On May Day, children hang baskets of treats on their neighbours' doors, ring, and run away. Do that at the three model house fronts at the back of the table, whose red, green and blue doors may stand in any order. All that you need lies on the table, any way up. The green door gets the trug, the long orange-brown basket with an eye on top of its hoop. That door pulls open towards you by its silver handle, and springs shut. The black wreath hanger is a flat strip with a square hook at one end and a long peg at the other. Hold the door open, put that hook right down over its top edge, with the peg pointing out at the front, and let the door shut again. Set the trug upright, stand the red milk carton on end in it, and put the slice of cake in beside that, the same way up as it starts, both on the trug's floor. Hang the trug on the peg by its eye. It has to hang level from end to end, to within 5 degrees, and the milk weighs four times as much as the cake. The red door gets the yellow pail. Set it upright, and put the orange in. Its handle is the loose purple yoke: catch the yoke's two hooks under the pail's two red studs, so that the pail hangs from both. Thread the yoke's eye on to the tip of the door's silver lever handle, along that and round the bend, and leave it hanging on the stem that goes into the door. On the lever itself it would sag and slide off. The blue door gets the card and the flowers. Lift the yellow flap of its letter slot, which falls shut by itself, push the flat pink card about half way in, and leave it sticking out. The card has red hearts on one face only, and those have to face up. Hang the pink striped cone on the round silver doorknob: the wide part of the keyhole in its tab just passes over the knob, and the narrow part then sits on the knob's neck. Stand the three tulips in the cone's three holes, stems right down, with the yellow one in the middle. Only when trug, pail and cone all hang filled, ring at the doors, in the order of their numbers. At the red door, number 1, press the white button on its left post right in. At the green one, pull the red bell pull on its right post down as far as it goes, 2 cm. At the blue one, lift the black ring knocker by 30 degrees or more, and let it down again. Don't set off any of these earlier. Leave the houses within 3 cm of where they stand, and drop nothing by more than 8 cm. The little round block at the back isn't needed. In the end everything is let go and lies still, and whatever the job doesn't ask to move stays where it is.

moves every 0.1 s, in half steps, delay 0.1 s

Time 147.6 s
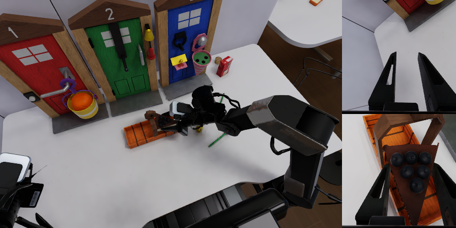C561 R490653325412546506501489599046 L418604276468552579583556497028

hold
R501506503498500499490
R503512503496500500490
R504516502
R503518499
R504518500495502496490
R504514502491500496490
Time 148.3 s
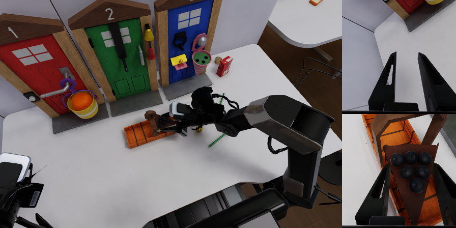C561 R489655325411546505501491600046 L418604276468552579583556497028

R503514503485500494490
R501514509483502493490
R501514509487502495490
R501514507491500496490
